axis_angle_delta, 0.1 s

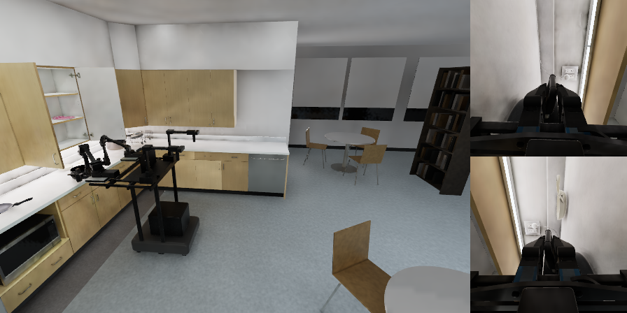R 479 -228 95, 100 -4 -1, -1 -1 -100, 14. L 473 127 93, 99 10 -1, 1 -1 100, 16. Camera -1610 2239 1136, 10 -94 -33, -99 -11 0

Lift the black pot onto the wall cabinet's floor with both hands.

right position: 0.1 0.0 1.2; rotation: -0.03 -0.94 0.35 0.1; gripper: 0.0
left position: 0.1 0.1 1.2; rotation: -0.87 -0.47 0.13 0.4; gripper: 0.0
